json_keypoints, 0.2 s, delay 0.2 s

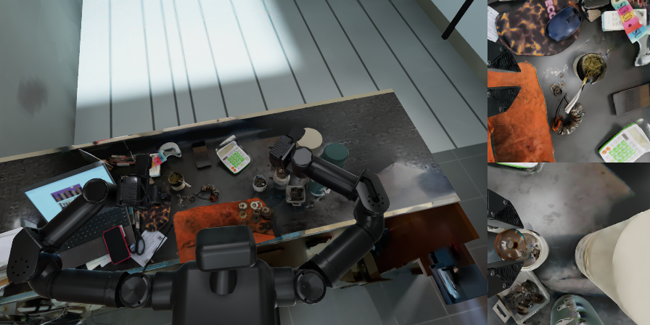R 498 -230 144, 16 -12 -98, -64 -77 -1, 40. L 343 238 205, 25 -17 -95, -5 -98 17, 18. Camera -93 -48 1276, 48 -2 -87, -3 -100 0
{"right": {"points": [478.6, -215.8, 261.1, 517.0, -207.2, 143.8, 478.6, -253.6, 143.3]}, "left": {"points": [313.0, 258.3, 319.8, 341.9, 218.8, 208.7, 343.7, 256.2, 202.3]}}

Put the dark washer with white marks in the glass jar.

{"right": {"points": [482.0, -226.0, 251.5, 516.4, -222.1, 133.9, 484.6, -260.0, 133.8]}, "left": {"points": [312.9, 258.3, 319.9, 341.9, 218.8, 208.8, 343.6, 256.1, 202.4]}}
